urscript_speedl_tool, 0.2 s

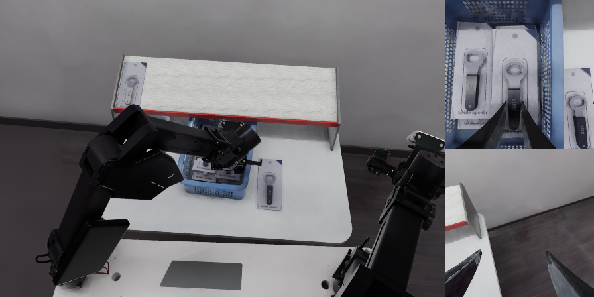R 431 738 452, 39 52 76, 89 1 -46, 88. L 25 890 545, 8 88 46, 99 -1 -15, 20. Camera 943, 1 83 55, 100 -1 0

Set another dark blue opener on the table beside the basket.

speedl(in_tool([0.000, 0.000, 0.000, 0.00, 0.00, 0.00]), a=5) # right
rq_move(0) # right
speedl(in_tool([0.017, -0.015, -0.072, 0.00, 0.00, -0.01]), a=5) # left
rq_move(255) # left
